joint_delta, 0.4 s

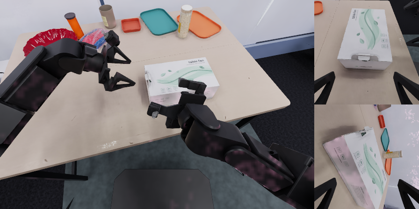R joints -14 23 54 -127 28 20 70, 453 -34 134, 87 21 -44, 48 -23 85, 99. L joints 33 -38 -34 91 61 -48 -51, 540 119 144, 18 -80 -57, -97 -23 1, 98. Torso joints 80. Base. Camera 216 24 491, 50 1 -87, 0 -100 -1

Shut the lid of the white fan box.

done
